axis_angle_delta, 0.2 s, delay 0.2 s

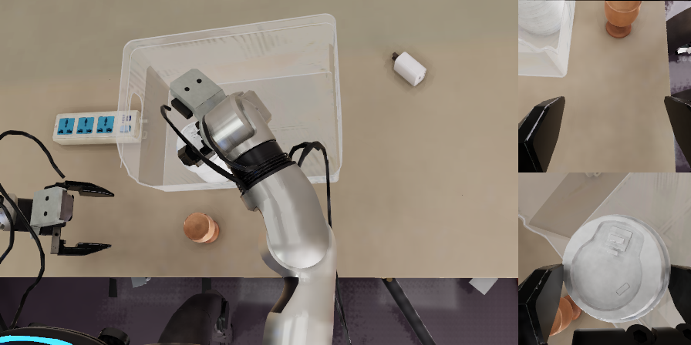R 350 48 119, 5 61 -79, 75 -54 -37, 75. L 220 207 96, 11 -70 -71, -99 -16 1, 81. Camera 155 -194 705, 24 24 -94, 11 -97 -22

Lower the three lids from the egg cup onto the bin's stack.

right position: 0.8 0.3 -2.2; rotation: -0.01 0.15 -0.99 3.6; gripper: 7.2
left rotation: -0.53 0.34 -0.78 0.1; gripper: 8.2
